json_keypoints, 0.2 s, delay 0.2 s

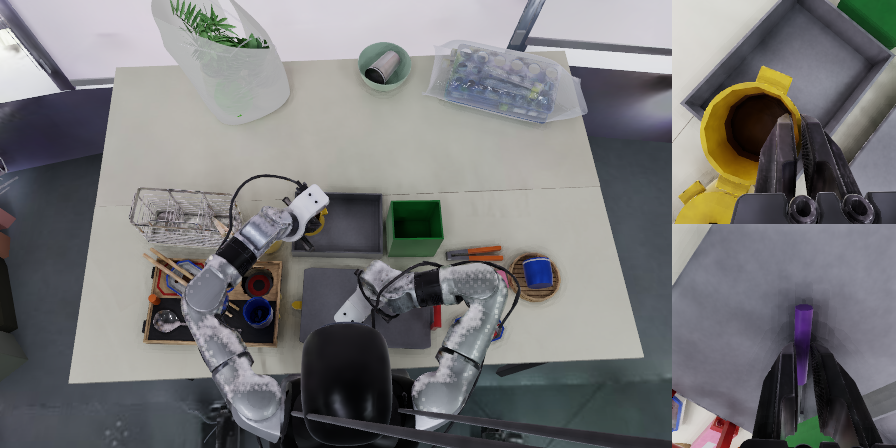R 214 -64 49, 0 0 -100, 71 70 0, 9. L 377 44 98, 32 -47 -82, -80 -61 3, 5. Camera -26 20 1103, 37 -1 -93, -3 -100 0
{"right": {"points": [213.6, -64.4, 169.3, 203.8, -74.6, 49.2, 224.5, -54.2, 49.4]}, "left": {"points": [338.3, 100.3, 196.7, 367.1, 36.6, 98.4, 386.8, 51.6, 97.6]}}

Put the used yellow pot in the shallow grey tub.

{"right": {"points": [213.3, -65.6, 167.3, 206.3, -73.3, 47.3, 220.6, -59.3, 47.3]}, "left": {"points": [361.8, 91.3, 178.2, 400.0, 32.6, 80.3, 414.8, 46.1, 80.0]}}
